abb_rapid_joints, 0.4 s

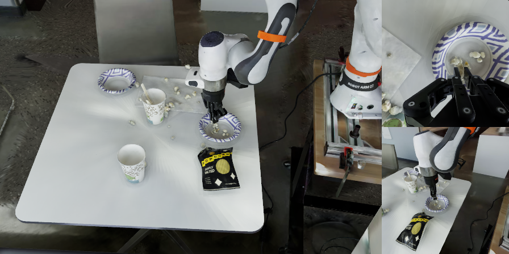R joints 12 22 12 -129 -9 147 -11, 480 216 55, -4 -3 -100, -66 75 1, 13. Camera 351 1224 1105, 14 -66 -73, -98 -20 0
MoveAbsJ [12.0,22.2,12.0,-128.9,-8.7,146.6,-11.5], vmax, fine, tool0;
g_MoveTo 13.2;

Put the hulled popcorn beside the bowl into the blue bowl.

MoveAbsJ [10.5,19.6,13.1,-137.2,-10.8,155.2,-18.0], vmax, fine, tool0;
g_MoveTo 0.3;
